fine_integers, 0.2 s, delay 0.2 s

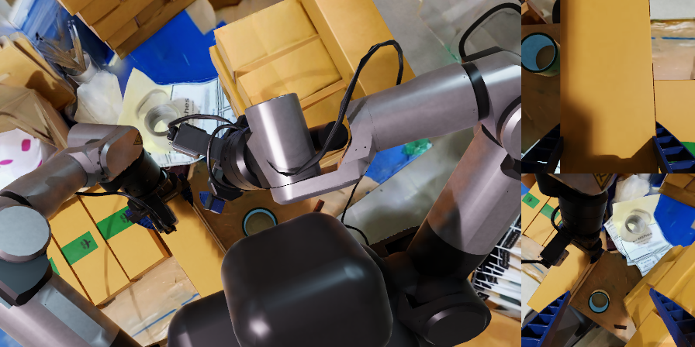R 294 11 380, 29 33 -90, 75 -66 0, 102. L 285 147 142, -45 -10 -89, -24 97 0, 84. Camera 107 1 1145, 19 -7 -98, -37 -93 0
29377,1134,37986,-26395,-11927,-6081,10157,28506,14698,14225,3178,-26479,703,8371

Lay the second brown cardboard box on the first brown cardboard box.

29377,1134,37986,-26397,-11923,-6090,10176,28270,14469,13791,3019,-26439,765,7162
